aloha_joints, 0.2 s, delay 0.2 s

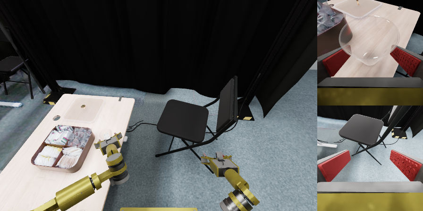R joints -120 95 -130 114 -52 -56 -140, 430 -290 57, 71 -1 -70, 2 -100 4, 83. L joints -91 -97 143 -76 54 80 -92, 544 307 45, 67 39 -64, 50 -87 -1, 83. Torso joints 188. Base. Camera 60 -2 841, 69 0 -73, 0 -100 0
[-1.593, -1.688, 2.494, -1.318, 0.945, 1.395, -1.607, 1.00, -2.101, 1.651, -2.273, 1.990, -0.900, -0.980, -2.441, 1.00, 0.188, 0.000, 0.000, 0.000]

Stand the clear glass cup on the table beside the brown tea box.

[-1.595, -1.688, 2.494, -1.319, 0.940, 1.397, -1.607, 0.81, -2.101, 1.651, -2.273, 1.990, -0.900, -0.980, -2.441, 1.00, 0.188, 0.000, 0.000, 0.000]
